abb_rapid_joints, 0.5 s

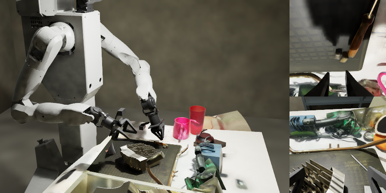R joints 30 -4 -2 126 -5 -27 -1, 447 -247 199, 93 0 -36, 0 -100 1, 89. L joints 41 33 -77 -98 -71 -20 69, 520 24 69, 38 -1 -92, 1 100 0, 22. Camera 997 -1600 931, -31 88 -34, 94 34 0
T_ROB_R: MoveAbsJ [30.5,-4.5,-2.0,126.1,-4.5,-27.0,-0.5], vmax, fine, tool0;
T_ROB_R: g_MoveTo 88.9;
T_ROB_L: MoveAbsJ [40.6,33.4,-77.4,-97.8,-71.5,-19.8,69.1], vmax, fine, tool0;
T_ROB_L: g_MoveTo 22.3;

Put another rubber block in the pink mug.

T_ROB_R: MoveAbsJ [30.3,-4.4,-1.9,126.3,-4.5,-27.3,-0.6], vmax, fine, tool0;
T_ROB_L: MoveAbsJ [40.1,32.8,-77.9,-95.7,-72.4,-19.7,67.2], vmax, fine, tool0;
T_ROB_L: g_MoveTo 26.1;
